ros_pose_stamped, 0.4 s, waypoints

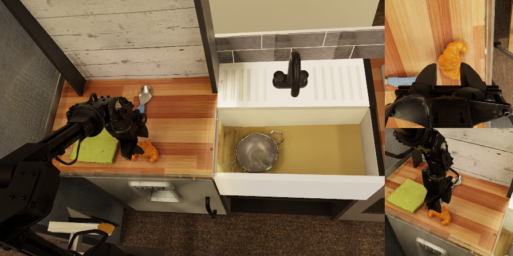R 259 -7 47, 1 1 -100, -99 14 -1, 33. Camera -2 -251 700, 40 18 -90, 7 -98 -17
pose: {position: {x: 0.2588, y: -0.0070, z: 0.0470}, orientation: {x: -0.655, y: 0.756, z: 0.000, w: 0.006}}
gripper: {position: 0.0330}

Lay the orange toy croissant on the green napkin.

pose: {position: {x: 0.2546, y: -0.0074, z: 0.0120}, orientation: {x: -0.661, y: 0.751, z: -0.003, w: 0.005}}
gripper: {position: 0.0560}
